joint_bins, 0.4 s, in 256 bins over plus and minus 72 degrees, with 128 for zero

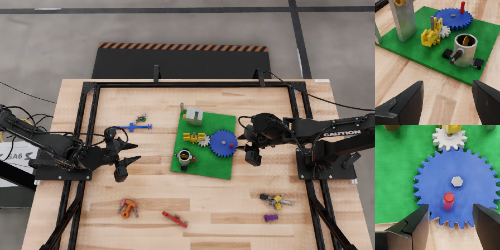R joints -9 65 28 -12 2 2, 59 -169 91, 15 64 -75, 97 -23 -1, 35. L joints -23 37 18 -15 -37 -23, 6 209 146, 31 -83 -46, -94 -34 0, 37. Camera -306 25 1042, 42 0 -91, 0 -100 -1

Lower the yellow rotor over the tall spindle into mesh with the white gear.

129 128 128 128 129 128 109 128 128 128 128 128 128 118
